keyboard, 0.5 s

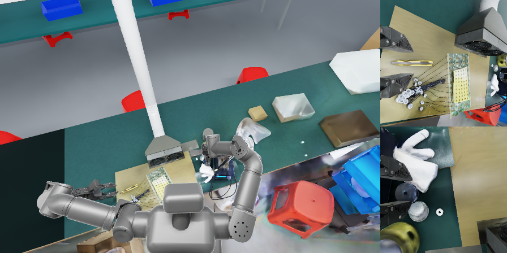R 104 1376 551, -3 100 -1, -15 0 99, 40. L -489 1310 333, 63 71 32, 45 0 -89, 43. Camera 1424, -1 85 52, 100 1 0

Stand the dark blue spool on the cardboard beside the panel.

R> a60 f2 s41 q8 x11
